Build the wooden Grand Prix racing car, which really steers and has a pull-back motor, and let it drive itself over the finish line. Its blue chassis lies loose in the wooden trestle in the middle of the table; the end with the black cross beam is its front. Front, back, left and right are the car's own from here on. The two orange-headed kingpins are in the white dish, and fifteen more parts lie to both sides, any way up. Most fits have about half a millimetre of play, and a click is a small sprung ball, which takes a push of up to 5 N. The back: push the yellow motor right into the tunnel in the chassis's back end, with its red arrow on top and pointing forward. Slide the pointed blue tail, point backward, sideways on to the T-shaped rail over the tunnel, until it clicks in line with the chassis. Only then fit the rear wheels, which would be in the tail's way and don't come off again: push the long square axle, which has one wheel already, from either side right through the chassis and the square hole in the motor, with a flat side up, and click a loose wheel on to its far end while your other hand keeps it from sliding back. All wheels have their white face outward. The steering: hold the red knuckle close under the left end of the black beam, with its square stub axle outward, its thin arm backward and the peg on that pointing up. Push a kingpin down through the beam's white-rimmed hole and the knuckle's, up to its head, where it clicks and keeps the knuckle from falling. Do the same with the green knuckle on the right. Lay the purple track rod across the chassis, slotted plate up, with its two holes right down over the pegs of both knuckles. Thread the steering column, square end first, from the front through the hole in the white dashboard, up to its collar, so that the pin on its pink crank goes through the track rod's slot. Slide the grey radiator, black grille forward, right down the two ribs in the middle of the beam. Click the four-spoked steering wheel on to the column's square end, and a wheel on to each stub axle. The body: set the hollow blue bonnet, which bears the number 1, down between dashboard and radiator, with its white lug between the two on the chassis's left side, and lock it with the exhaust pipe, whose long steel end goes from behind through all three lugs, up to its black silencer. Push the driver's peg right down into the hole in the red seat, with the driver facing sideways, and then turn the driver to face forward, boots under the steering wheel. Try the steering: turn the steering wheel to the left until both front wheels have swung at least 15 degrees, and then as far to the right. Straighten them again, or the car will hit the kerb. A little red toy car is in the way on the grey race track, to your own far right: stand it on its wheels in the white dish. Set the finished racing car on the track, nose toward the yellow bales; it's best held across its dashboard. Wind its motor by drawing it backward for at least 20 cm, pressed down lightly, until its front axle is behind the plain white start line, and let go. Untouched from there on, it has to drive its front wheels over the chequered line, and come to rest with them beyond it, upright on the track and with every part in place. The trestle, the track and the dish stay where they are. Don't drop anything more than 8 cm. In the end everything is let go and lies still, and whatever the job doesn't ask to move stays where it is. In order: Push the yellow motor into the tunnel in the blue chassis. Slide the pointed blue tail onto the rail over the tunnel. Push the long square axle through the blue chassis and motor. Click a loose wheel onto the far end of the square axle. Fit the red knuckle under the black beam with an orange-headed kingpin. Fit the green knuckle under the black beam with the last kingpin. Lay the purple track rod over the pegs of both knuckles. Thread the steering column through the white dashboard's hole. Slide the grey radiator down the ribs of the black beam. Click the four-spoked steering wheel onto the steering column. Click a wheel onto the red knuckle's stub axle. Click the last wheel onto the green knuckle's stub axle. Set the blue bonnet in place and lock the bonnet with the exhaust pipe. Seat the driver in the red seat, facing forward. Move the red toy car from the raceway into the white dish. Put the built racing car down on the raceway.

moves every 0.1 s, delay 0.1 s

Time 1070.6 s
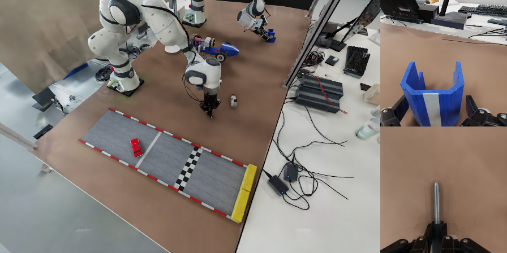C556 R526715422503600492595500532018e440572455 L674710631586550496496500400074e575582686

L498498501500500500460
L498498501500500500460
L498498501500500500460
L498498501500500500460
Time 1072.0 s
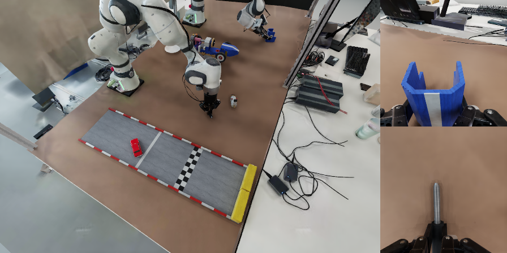C556 R526715422503600492595500532018e440572455 L673709631586550496496500400065e574580687

hold
L497484498
L495467497502501500490
L479456491508504501490
L463451487514508501490
L454457485520511502490
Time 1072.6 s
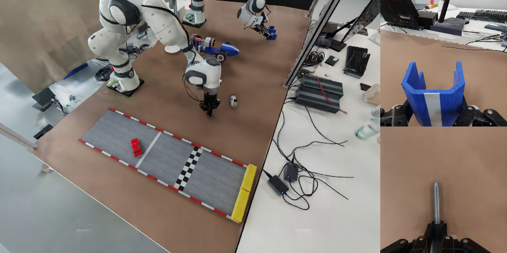C556 R526715422503600492595500532018e440572455 L671700629587549496493505400065e570575687

L450465486523513502490
L452473488524513502490
L456478491525513502490
L458481492525513502490
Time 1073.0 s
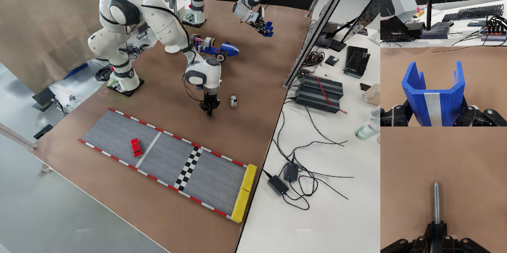C556 R526715422503600492595500532018e440572455 L657690623586550494479525406065e560566686

L460482492526514502490
L460482491525514502490
L459481490525514502490
L458481489525514502490
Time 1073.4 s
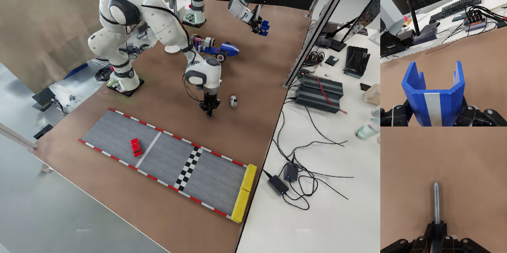C556 R526715422503600492595500532018e440572455 L646685619585553494466546418065e552560687

L458481488525515501490
L458481488525515501490
L459482489525515501490
L460482489525515501490
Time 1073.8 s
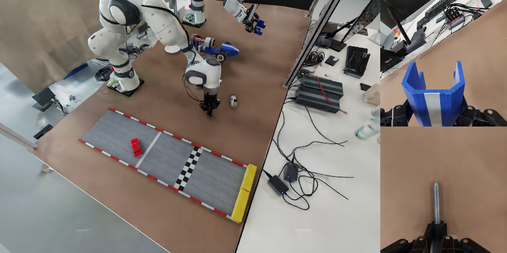C556 R526715422503600492595500532018e440572455 L634680614583555493454561436065e545556688

L460482489525516501490
L460482489525516501490
L460483489525516501490
L460483489525517501490
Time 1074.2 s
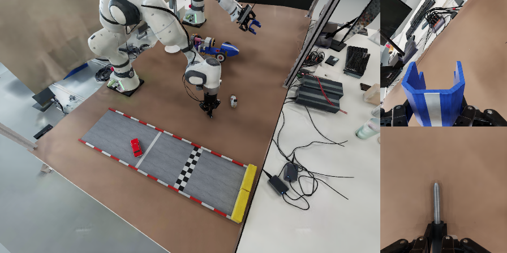C556 R526715422503600492595500532018e440572455 L622676609581558492444572460065e538553690

L460483488524517500490
L460484488524517500490
L460484488524517500490
L460484488524518501490
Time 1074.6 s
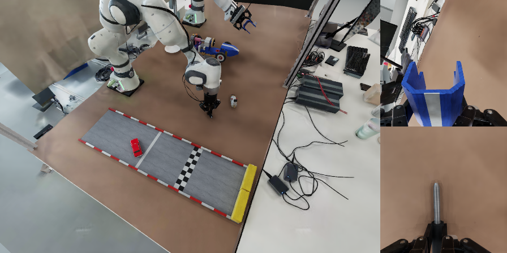C556 R526715422503600492595500532018e440572455 L610672604579561490438578486065e532550692

L460484488524518501490
L461484488523519501490
L461485488523519501490
L460486488523519501490
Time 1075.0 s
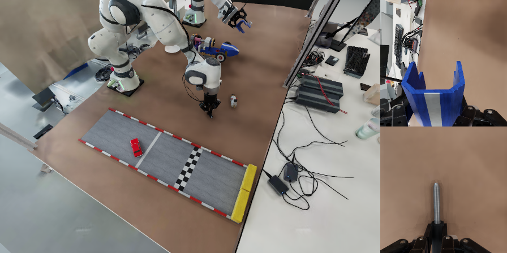C556 R526715422503600492595500532018e440572455 L598667599576564488438577513065e527548694

L460486488523520501490
L460486487522520501490
L460486487522520501490
L461487487522521501490
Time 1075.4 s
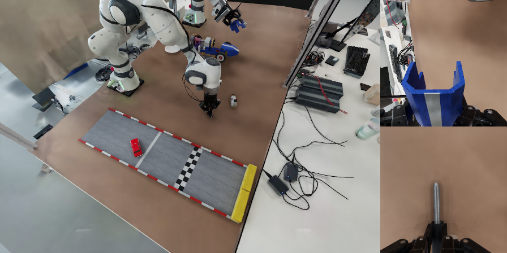C556 R526715422503600492595500532018e440572455 L586664595573567486442571539065e522547696

L461488487522521501490
L461488486521521501490
L461488486521522501490
L461487485520522501490
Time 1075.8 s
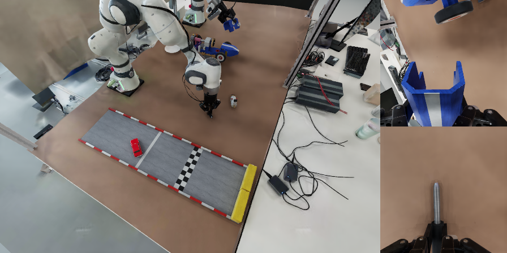C556 R526715422503600492595500532018e440572455 L574661591569571484452561563065e518546698

L461487483520522501490
L462487482520523502490
L462488480519523502490
L462488480519524502490
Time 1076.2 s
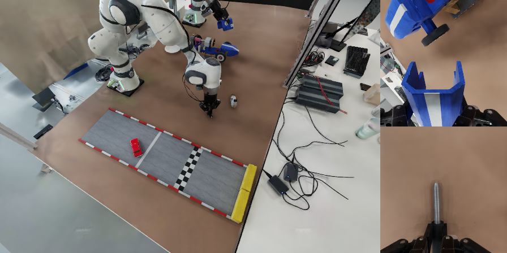C556 R526715422503600492595500532018e440572455 L562658587564575482467548581065e515546700

L462489480519524502490
L461489479518524502490
L461490479518524501490
L461490479517525501490
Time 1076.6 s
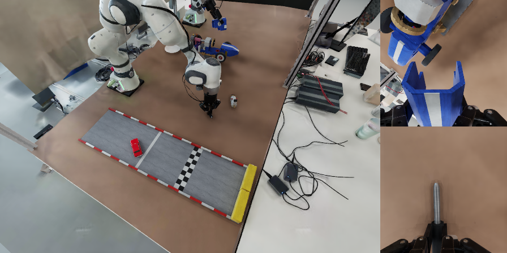C556 R526715422503600492595500532018e440572455 L551655583559578479486535593065e513546700

L461491480517525501490
L461492480517525502490
L461493480517525502490
L459495478517526502490
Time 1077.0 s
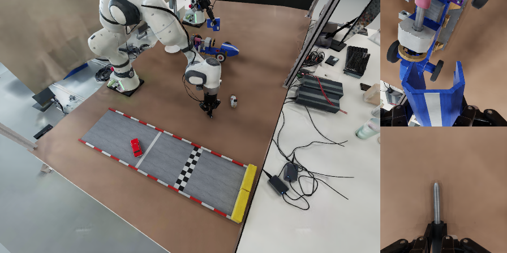C556 R526715422503600492595500532018e440572455 L540653578553581476509522597065e512546700

L457497477516526502490
L457502476514523502490
L460506477512518503490
L465509479511514503490
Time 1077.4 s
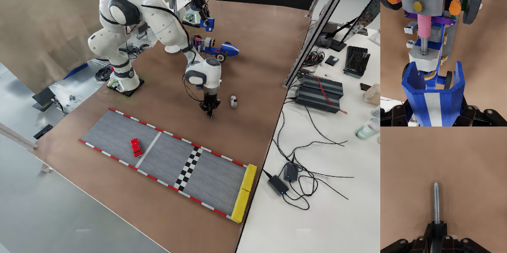C556 R526715422503600492595500532018e440572455 L529652574548584473531512594065e512546699

L471510481510511503490
L477509483508509503490
L483510485507507503490
L489511487506505502490
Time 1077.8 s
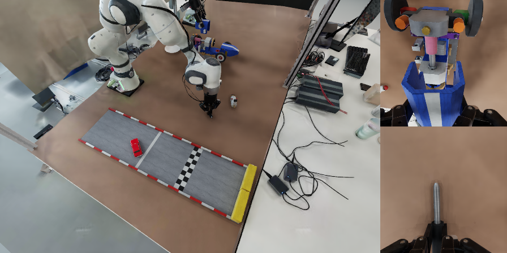C556 R526715422503600492595500532018e440572455 L522654571545585474538509592065e513547695

L492512489505504502490
L494512489505503501490
L494511488504503501490
L495510488503503500490
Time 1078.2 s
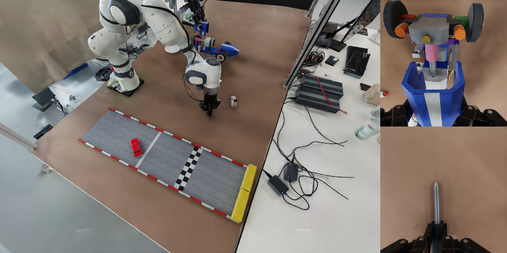C556 R526715422503600492595500532018e440572455 L521657572544587475539507592065e514548693

L495508487503503500490
L496505488502502500490
L496503488
L497501488
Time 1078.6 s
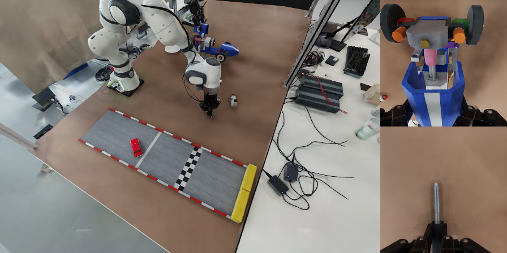C556 R526715422503600492595500532018e440572455 L521659571543587476540506592065e515548692

L497500488
L497500488
L497500488
L497501490
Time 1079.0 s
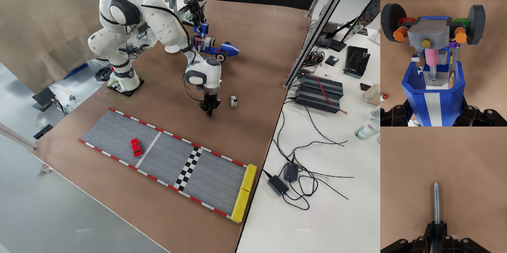C556 R526715422503600492595500532018e440572455 L520659570543587475540506591065e515549691

L498502493
L500502496
hold
L502499500
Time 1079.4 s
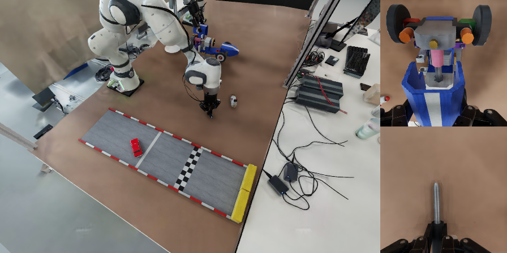C556 R526715422503600492595500532018e440572455 L520660568543587476540505591065e517549688

L502498502
L501498502
L501498502
L501498502
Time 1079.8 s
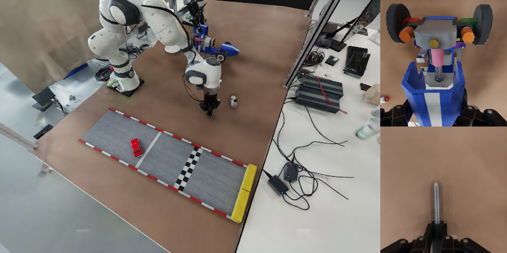C556 R526715422503600492595500532018e440572455 L520660568543587476541505591065e517550688

L501498502
L501498502
L501498502
L500498502
L500499502
L500499503
